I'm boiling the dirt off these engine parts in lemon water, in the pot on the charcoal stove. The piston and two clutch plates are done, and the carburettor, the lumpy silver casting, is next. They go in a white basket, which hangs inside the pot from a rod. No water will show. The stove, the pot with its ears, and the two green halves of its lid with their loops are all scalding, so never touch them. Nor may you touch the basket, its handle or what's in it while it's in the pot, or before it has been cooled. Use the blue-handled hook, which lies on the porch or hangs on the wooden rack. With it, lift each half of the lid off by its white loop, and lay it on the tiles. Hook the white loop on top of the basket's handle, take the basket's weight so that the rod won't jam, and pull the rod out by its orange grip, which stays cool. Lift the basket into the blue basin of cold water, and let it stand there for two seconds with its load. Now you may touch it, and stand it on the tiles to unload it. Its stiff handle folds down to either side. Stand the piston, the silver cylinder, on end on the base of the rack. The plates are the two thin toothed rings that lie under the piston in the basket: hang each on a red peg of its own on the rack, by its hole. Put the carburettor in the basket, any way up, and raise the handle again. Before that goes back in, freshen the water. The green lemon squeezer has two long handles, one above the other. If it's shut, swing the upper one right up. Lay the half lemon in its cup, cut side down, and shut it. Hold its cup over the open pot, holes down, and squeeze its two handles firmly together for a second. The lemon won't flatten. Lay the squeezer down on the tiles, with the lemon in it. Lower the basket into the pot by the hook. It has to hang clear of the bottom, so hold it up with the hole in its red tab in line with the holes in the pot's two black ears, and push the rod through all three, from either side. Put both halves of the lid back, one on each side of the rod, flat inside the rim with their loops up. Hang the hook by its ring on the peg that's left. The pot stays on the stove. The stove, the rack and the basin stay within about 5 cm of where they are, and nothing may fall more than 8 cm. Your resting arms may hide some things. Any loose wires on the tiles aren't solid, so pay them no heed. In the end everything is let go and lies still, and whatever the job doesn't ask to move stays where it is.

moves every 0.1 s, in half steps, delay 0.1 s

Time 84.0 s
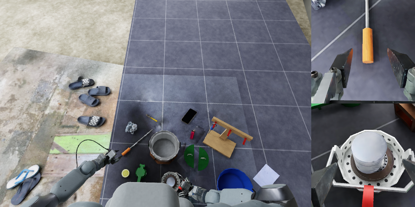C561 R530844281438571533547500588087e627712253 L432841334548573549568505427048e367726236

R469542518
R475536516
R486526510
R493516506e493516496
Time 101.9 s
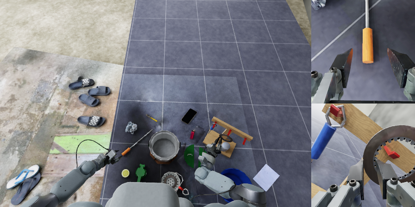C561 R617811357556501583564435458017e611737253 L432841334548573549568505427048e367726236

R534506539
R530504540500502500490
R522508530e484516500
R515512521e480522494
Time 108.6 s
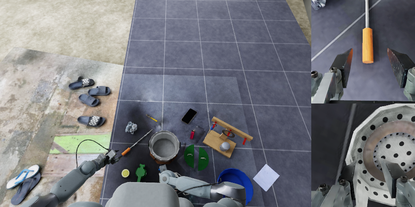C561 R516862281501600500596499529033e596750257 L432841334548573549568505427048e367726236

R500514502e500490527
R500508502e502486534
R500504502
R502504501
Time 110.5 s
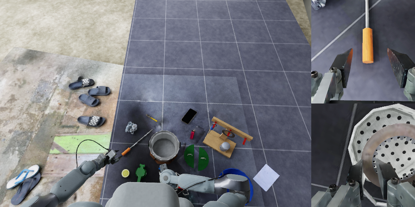C561 R516849281501600500596499529018e600743265 L432841334548573549568505427048e367726236

R499492504
hold
hold
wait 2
R510494506501500498490 L502492510500496500540
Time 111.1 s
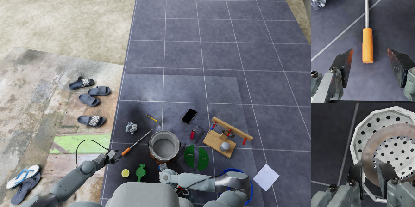C561 R516847281501600501596499529018e601741268 L432841334548573549568505427048e367726236

R519488512505500497490 L506482517498494500540
R541476527515498492490 L516460541496484501540
R558466537520498489490e529466509 L521442563496476501524
R575454546525498484490e535456508 L534432591496466499513
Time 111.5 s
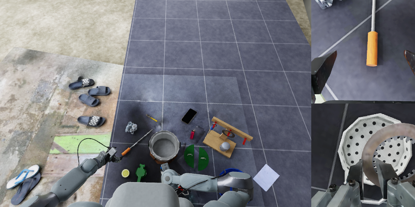C561 R522844285505600508595493529018e604738267 L432837338542575551574503433093e368727237

R587448555530498480490 L540438606494460499505
R591448554533498482490 L545458621494458499500
R595450551531498482490 L539480628494456499500
R596454549531500482490 L529502614493460498500
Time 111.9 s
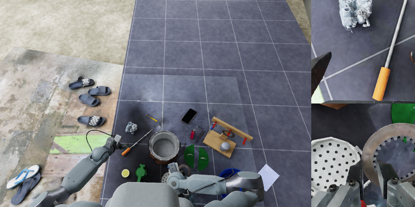C561 R541834297518594529593474527018e612730266 L439828359525579556590501457101e376738244

R598456550533500482490 L517516599494466499500
R603460545533502482490 L504520567494476501500e547526561
R607464542533502482490 L504516542496486499500e520502549
R608470540535504481490e531478447 L494510520499494502500
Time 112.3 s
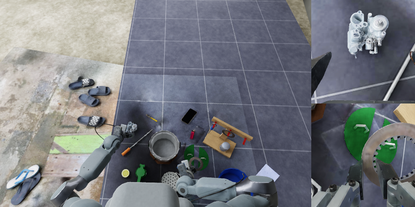C561 R562825310530581551588456517018e619722260 L443831376514581557597499477101e390749255

R613476535534504479490e526484444 L499506506
R619482531535506481490 L504502499e485482516
R621484533535508481490 Le478476520
R622488530535508481490 L496500501
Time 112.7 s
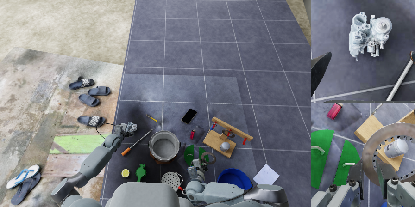C561 R583819319540560569582443501018e624718251 L443832377513581557598499479101e389748258

R624490530535506481490e507504461
R628490529534506479490e502512458
R631490530537508481490 Le484478518
R629486533537508481490 Le480474521
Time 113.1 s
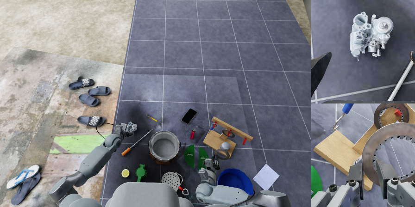C561 R607815326549535580575436482018e625719245 L443832377513581557598499479101e388746260

R625486534537508481490 L497498503
R612486531533508482490e482540478
R599490526527506483490e479544472
R575494513518506490490 Le487482515
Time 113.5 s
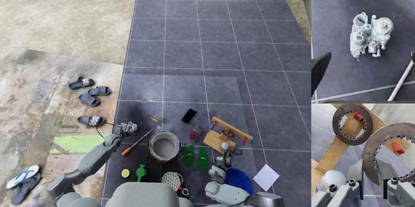C561 R629812334554509583567435463018e623724244 L443831378513581557598500479101e385743263

R551496508510504491490 Le486478518
R520498506505502497490
R506500501e497508486
Re499506486
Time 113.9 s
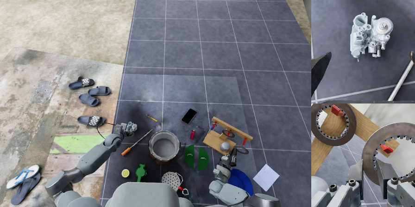C561 R637811335556501583563436457018e621728242 L443831378513581557598500479101e384741265

R503500497
hold
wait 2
R505502505
R509502512
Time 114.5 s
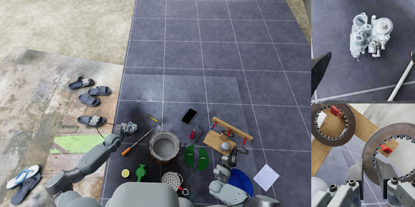C561 R637811335557501582563436457018e620729240 L443831378513581557598500479101e384740265

R521502526
R526500541e492512494
R532498548500502500490e490514494
R537502545
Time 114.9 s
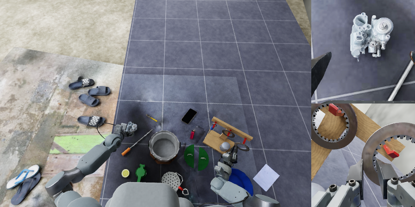C561 R640812341556501583564436458018e620730241 L443831378513581557598500479101e384740265

R532506540500504500490
R528504539
R520510530
R517514521
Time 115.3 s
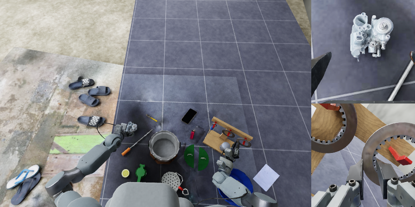C561 R646814349557502582563435457018e617733242 L443831378513581557598500479101e384740265

R509520510e483524496
R505520505e482524494
R505518497
R503512497
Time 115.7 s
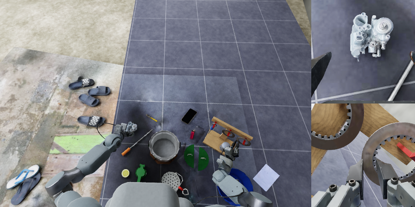C561 R647817351558502582563436457018e614737243 L443831378513581557598500479101e384740265

R502506500
hold
R500500500500500500514
R498500500500500500509
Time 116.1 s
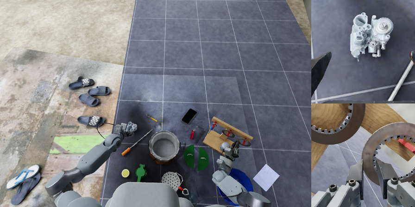C561 R648818350558502582563435457019e614738243 L443831378513581557598500479101e384740265

R498500500500500500508
hold
hold
hold
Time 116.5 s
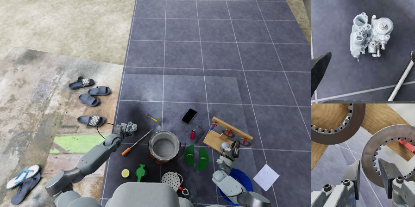C561 R647818350558502582563435457026e614738243 L443831378513581557598500479101e384740265

R497500495
R491500488
R480502468
R470502454
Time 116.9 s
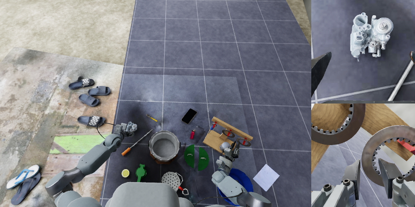C561 R646818349558501581563435456026e614737242 L443831378513581557598500479101e384740265

R463506447
R461506448e502502458
R470504462e498504459
R487504472
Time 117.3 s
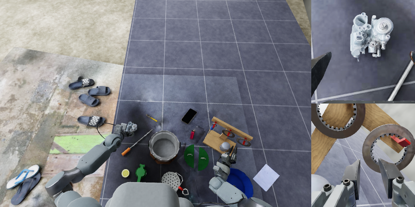C561 R640818339557501582563435457026e615737237 L443831378513581557598500479101e384740265

R493500489
R497502495
hold
hold
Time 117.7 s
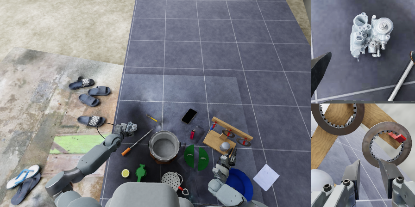C561 R638818337558501582563435457026e615737234 L443831378513581557598500479101e384741265

hold
L503510505
L507518511
L516538523
L518552533
L512556534e539510542
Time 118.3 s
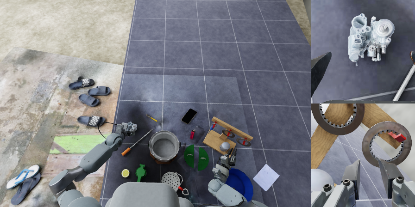C561 R638818337558502582563435457026e615737234 L444836381513581557598499479101e388742268

L506554534e536506541
L504546532
L507542527
L500530518
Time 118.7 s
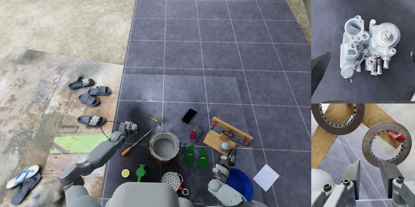C561 R638818337558502582563435457026e615737234 L447846387513581557598499479101e395745275

L499520513
L499510506500500500460
L505502503500502500460
L504500499500502500460
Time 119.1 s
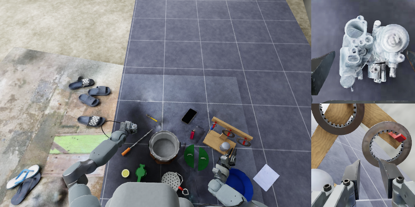C561 R638818337558502582563435457026e615737234 L446849390513581557598499479085e398746277

L504500499500500500460
L503502497500500500460
L503502497500500500460
L503502497500502500460
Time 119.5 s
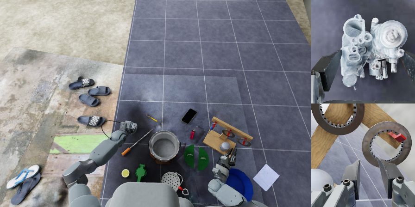C561 R638818337558502582563435457026e615737234 L446849390513581557598500479076e398745277

L503488497
L503474497
L506446499500500500460
L509420504501500498460
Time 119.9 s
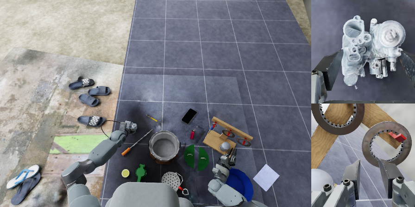C561 R638818337558502582563435457026e615737234 L446847389512582556598500479068e396744276

L512428505501502498460
L511448504501502498460
L510476500501500498469
L500500500500500500483
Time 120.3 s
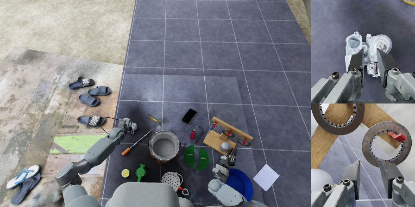C561 R638818337558502582563435457026e615737234 L446835390513581557598500479009e392742275

L500500500
hold
L504494501
L506498501
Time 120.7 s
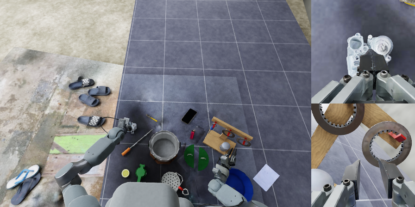C561 R638818337558502582563435457026e615737234 L446835390512581557598500479000e392742275

L504498499
hold
L504498499502500500540
L504498499502500500540
L504500499500500498540
L502500500500500500540
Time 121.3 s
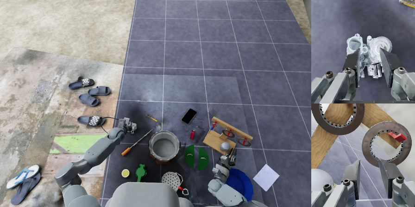C561 R638818337558502582563435457026e615737234 L446835390513581557598500479033e392742275

L502500500500500500540
L502500500500500500540
L504500499500502500535
L504500499500502500522
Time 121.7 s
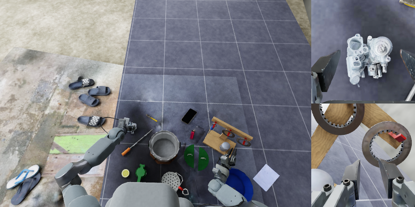C561 R638818337558502582563435457026e615737234 L446835390512581557598500479085e392742275

L504500499500500500510
hold
hold
L504500499
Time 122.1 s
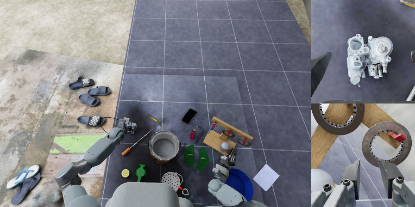C561 R638818337558502582563435457026e615737234 L446835390512581558598500479101e392742275

L504500499
L504506501500496498500
L505512503500492498500
L505530505500484498500
L502542508500478500500
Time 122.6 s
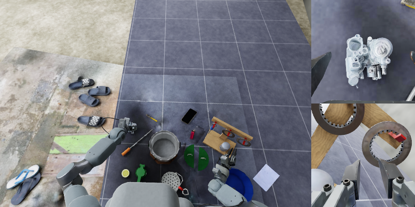C561 R638818337558502582563435457026e615737234 L446836391510581558599500483101e394743275

L503550503498484500500e536518512
L500550502498490499500e528510514
L492546502
L498546500
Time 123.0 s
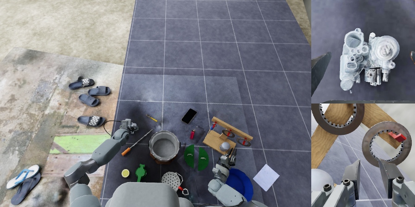C561 R638818337558502582563435457026e615737234 L447845392505581559600499493101e401747277

L500544500
L498542500
L498530500
L498520499
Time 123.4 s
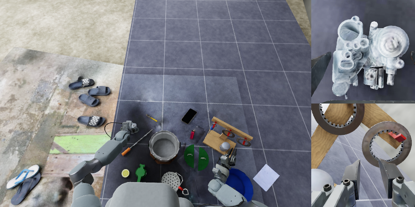C561 R638818337558502582563435457026e615737234 L447853392505581558600499494101e405749279

L500508500500500502460
L502504501500500500460
L502500501502500500460
L504500501502502500460
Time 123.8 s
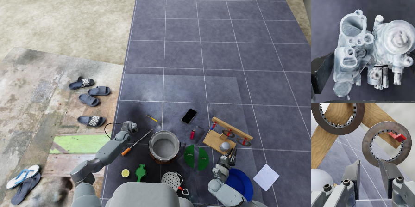C561 R638818337558502582563435457026e615737234 L446855392504581558600499494088e406749279

L504500499500502500460
L504500499500500500460
L504490499
L504478499
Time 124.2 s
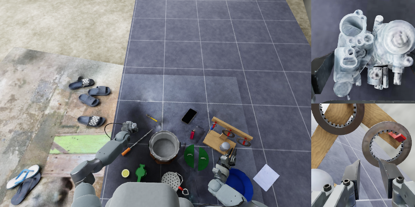C561 R638818337558502582563435457026e615737234 L446855392504581559600500494088e406749279

L504452501
L506430507
L509436510
L512452507
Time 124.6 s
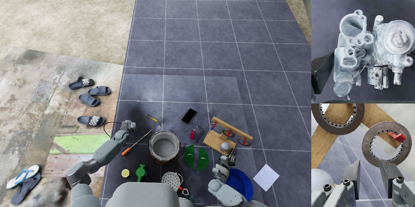C561 R638818337558502582563435457026e615737234 L445847391503581558600500495088e401747277

L509474504
L503484505
L503492505
L503492505
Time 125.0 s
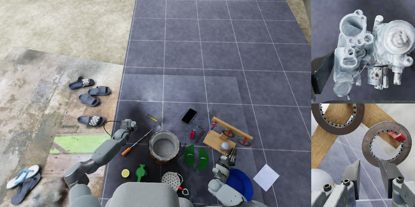C561 R638818337558502582563435457026e615737234 L446843391504581558600500494088e400747277

L503492505
L503492505
L503492505
L503492505
L501496504
L501498504
hold
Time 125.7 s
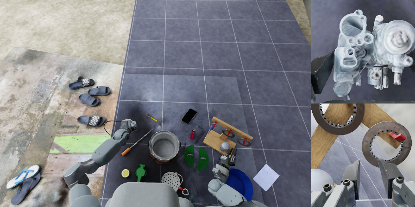C561 R638818337558502582563435457027e615737234 L446843392504581559600499494088e399746276

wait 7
L502498491500504500490
L506496480500506500490
L510496448500514500490
L518498422498520500490
L527496397498526500490
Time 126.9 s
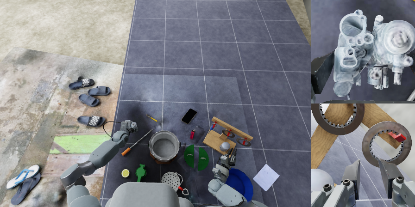C561 R638818337558502582563435457027e615737234 L447841386508581559599499488088e395745273

L538490384498530499490
L541490373500532498490
L540488373500532500490
L539490371498532499490
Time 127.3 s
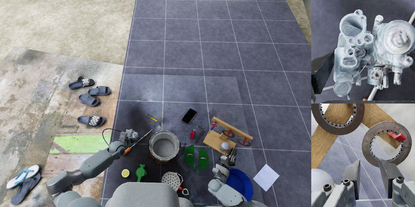C561 R638818337558502582563435457027e615737234 L452839365518581556595500469088e383740263

L540488373498532499490
L537488372498532499490
L539488369498532499490
L541490373498530499490
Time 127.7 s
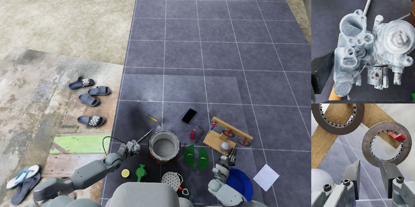C561 R638818337558502582563435457027e615737234 L458837342530581551586500449088e373732256

L546492374498530499490e477478462
L560494383498530499490e489492470
L570496391498528499490
L586496405498528499490
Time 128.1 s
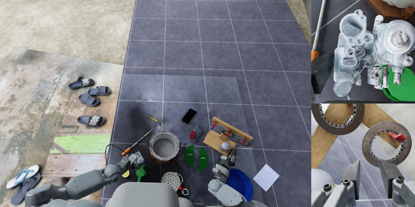C561 R638818337558502582563435457027e615737234 L468835320540581544573500432088e370729250

L598500411498528499490
L611502422498528499490
L611502430498528499490
L613502438498526499490
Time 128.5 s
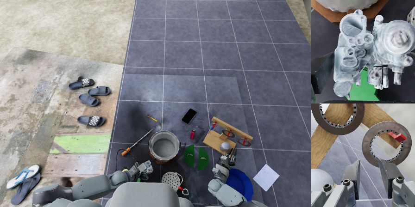C561 R638818337558502582563435457027e615737234 L486835305548581535559500419088e374734252

L611504440498526499490
L614506442500526498490
L608508445500526500490
L600516447498522500490
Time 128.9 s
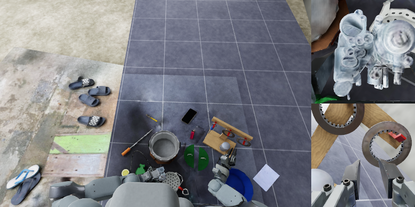C561 R638818337558502582563435457027e615737234 L509836294554580525543500410088e385744257

L593524451498520500490
L567542461499516502490
L546554470499512502490
L519562483499506502490
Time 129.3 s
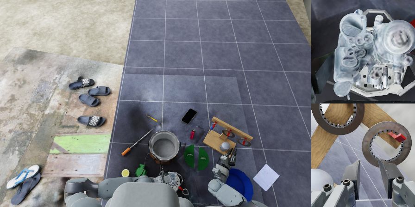C561 R638818337558502582563435457027e615737234 L526841287557580518531499405088e397752262

L506564490
L496554493e517506510
L498542490e513502511
L500522492
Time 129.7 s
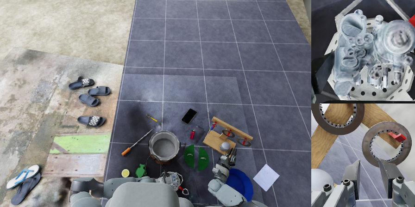C561 R638818337558502582563435457027e615737234 L528851286557581517529499404088e402755264

L501512494
L502504493
L504502491
L504500491500502500514
